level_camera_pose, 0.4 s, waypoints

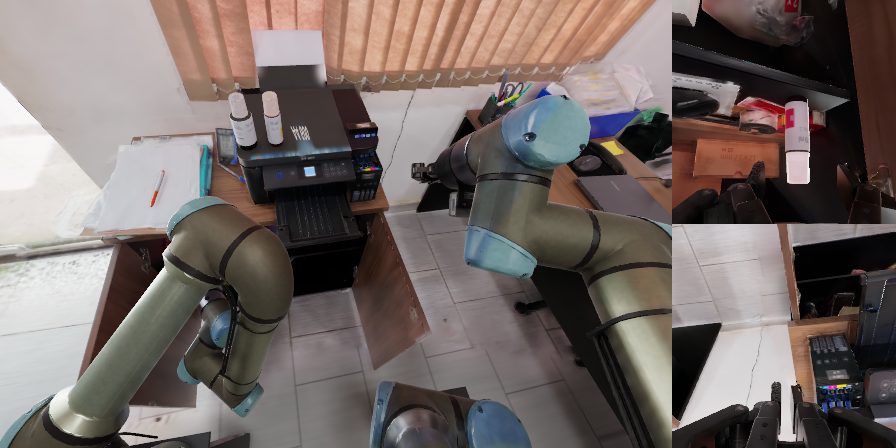R 230 423 415, -2 82 57, -100 0 -3, 10. L -401 859 366, -61 42 67, -74 0 -67, 61. Camera 988, 6 83 56, 100 -7 0
R557606354498582557400500497010 L400715342439542567426500433061

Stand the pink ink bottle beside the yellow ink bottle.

L377729366439542567426500433061
